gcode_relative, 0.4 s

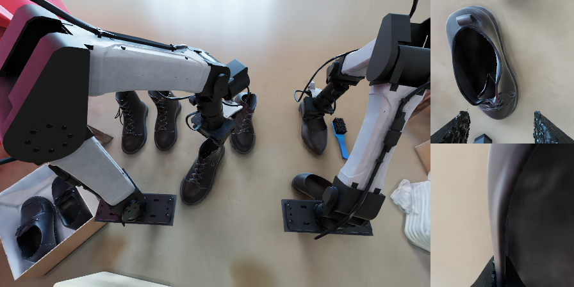R 391 -309 52, -1 21 -98, 3 -98 -21, 5. L 200 44 208, -3 -3 -100, -60 -80 4, 51. Camera -73 9 705, 46 6 -89, 5 -100 -4

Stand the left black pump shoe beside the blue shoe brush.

T1 G91 G1 X-1.5 Y0.1 Z-11.3 A0.0 B0.4 C0.1 S0.0
T2 G91 G1 X5.2 Y-5.4 Z-37.5 A-0.1 B-0.1 C1.0 S51.0
